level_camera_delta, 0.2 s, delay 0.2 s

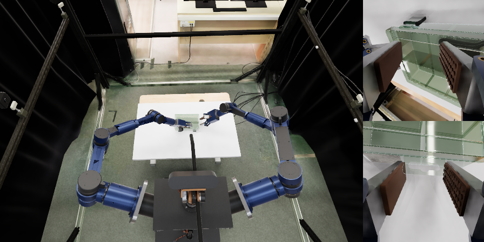R 156 1337 749, -55 83 13, -2 -17 99, 39. L 49 1293 689, 57 78 27, -82 54 17, 40. Camera 1370, 0 87 49, 100 0 0

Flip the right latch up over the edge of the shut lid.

R497500498500500500461 L509489453500501500499
